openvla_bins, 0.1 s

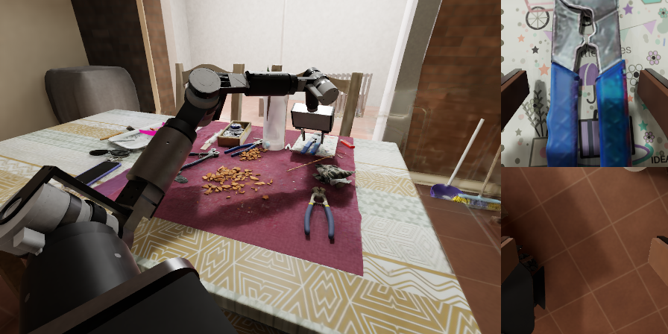R 538 341 -150, 19 75 64, 64 39 -66, 74. L 250 -111 953, 23 54 81, 90 21 -39, 66. Base. Head 50 28. Camera 387, 0 -89 -46

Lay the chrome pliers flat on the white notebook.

128 128 128 128 128 128 255 127 125 125 128 128 128 228 128 128 128 128 128
